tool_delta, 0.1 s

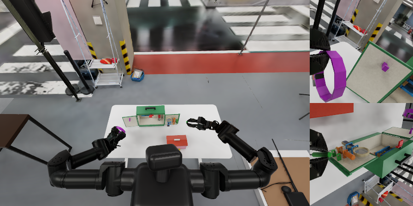R 259 1036 592, -64 59 48, 34 -35 87, 10. L -371 1086 575, -10 43 90, 58 75 -30, 3. Camera 1263, -2 79 62, 100 2 0

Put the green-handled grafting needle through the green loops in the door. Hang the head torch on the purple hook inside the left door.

R521510505495504512490 L515508493501494482497
